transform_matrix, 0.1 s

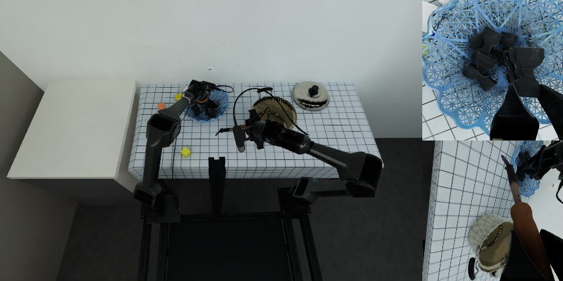R 226 -99 277, 56 16 -81, 78 22 58, 30. L 459 68 89, 26 -15 -96, -40 -92 3, 33. Camera -197 43 1008, 46 1 -89, -3 -100 -2
right matrix: -0.267 0.782 0.563 0.226 0.964 0.216 0.156 -0.099 0.001 0.584 -0.812 0.277; gripper: 0.030
left matrix: 0.881 -0.397 0.256 0.459 -0.371 -0.917 -0.146 0.068 0.293 0.034 -0.955 0.089; gripper: 0.033

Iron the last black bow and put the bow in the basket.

right matrix: -0.271 0.779 0.566 0.226 0.963 0.216 0.163 -0.098 0.004 0.589 -0.808 0.278; gripper: 0.000
left matrix: 0.873 -0.390 0.292 0.473 -0.369 -0.921 -0.127 0.059 0.318 0.003 -0.948 0.077; gripper: 0.000
